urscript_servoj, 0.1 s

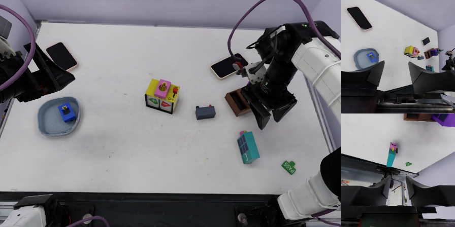R joints 10 100 91 -90 3 -16, 245 -279 161, -14 -7 -99, 44 -90 0, 50. L joints 6 58 61 -38 20 -19, 297 268 261, 81 -25 -53, 1 -90 44, 78. Camera -2 8 698, 44 -3 -90, 0 -100 3
servoj([0.1724, 1.7435, 1.5889, -1.5742, 0.0451, -0.2715]) # right
rq_move(121) # right
servoj([0.1077, 1.0088, 1.0703, -0.6563, 0.3509, -0.3328]) # left
rq_move(46) # left

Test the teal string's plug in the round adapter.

servoj([0.1861, 1.7028, 1.3837, -1.3904, -0.0011, 0.0662]) # right
rq_move(47) # left
